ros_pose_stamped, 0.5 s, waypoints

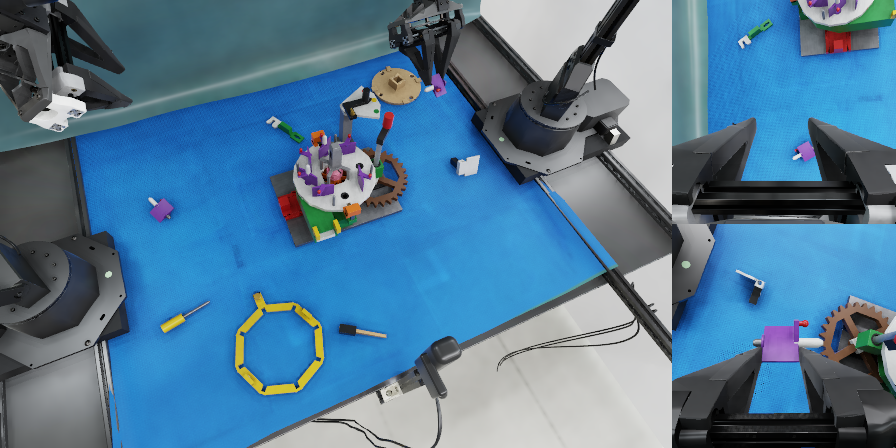R 108 -252 170, -67 -3 -74, -26 95 20, 27. L 89 229 323, 16 -57 -81, -97 6 -23, 39. Camera -331 135 646, 42 -20 -89, -39 -92 2
right_pose: {position: {x: 0.1078, y: -0.2525, z: 0.1700}, orientation: {x: 0.157, y: -0.920, z: -0.046, w: 0.357}}
right_gripper: {position: 0.0273}
left_pose: {position: {x: 0.0893, y: 0.2290, z: 0.3225}, orientation: {x: 0.626, y: -0.716, z: 0.279, w: 0.132}}
left_gripper: {position: 0.0394}

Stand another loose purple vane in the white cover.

right_pose: {position: {x: 0.1067, y: -0.1968, z: 0.2328}, orientation: {x: 0.159, y: -0.920, z: -0.182, w: 0.309}}
right_gripper: {position: 0.0000}
left_pose: {position: {x: 0.0914, y: 0.2152, z: 0.3277}, orientation: {x: 0.711, y: -0.626, z: 0.258, w: 0.187}}
left_gripper: {position: 0.0402}
